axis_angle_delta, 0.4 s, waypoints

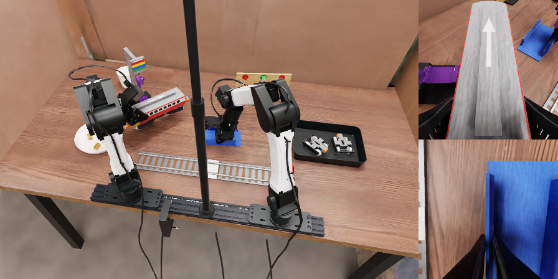R 297 -5 27, -2 27 -96, 99 11 1, 8. L 302 302 133, 55 -55 -63, -71 -70 -1, 69. Camera -472 -96 919, 65 11 -75, 17 -99 0

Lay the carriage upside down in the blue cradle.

right position: -0.9 -0.6 -0.1; rotation: -0.43 0.09 -0.90 1.5; gripper: 0.0
left position: 0.0 0.0 0.0; gripper: 2.7
